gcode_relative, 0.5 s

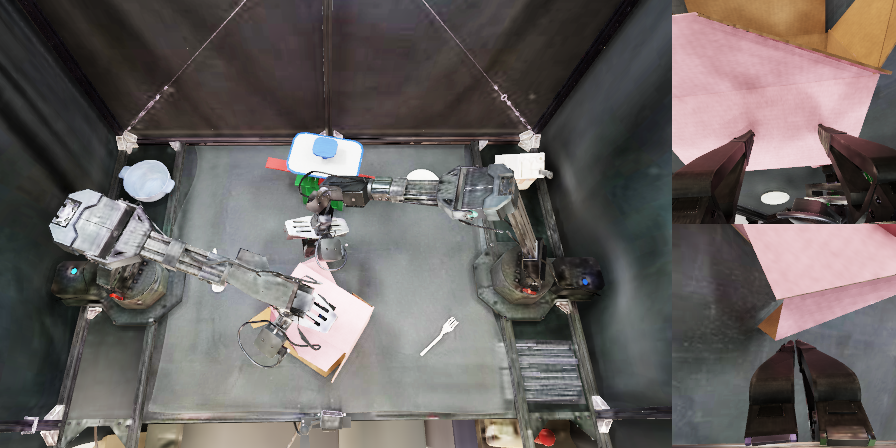R 62 58 54, -36 25 -90, -20 92 34, 0. L -91 46 152, 15 -10 -98, 57 82 0, 58. Camera -308 4 1033, 42 -2 -91, -2 -100 1

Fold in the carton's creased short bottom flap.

T1 G91 G1 X-8.8 Y-8.3 Z1.4 A0.1 B1.2 C-2.7 S0.0
T2 G91 G1 X0.0 Y0.0 Z0.0 A0.0 B0.0 C0.0 S58.3
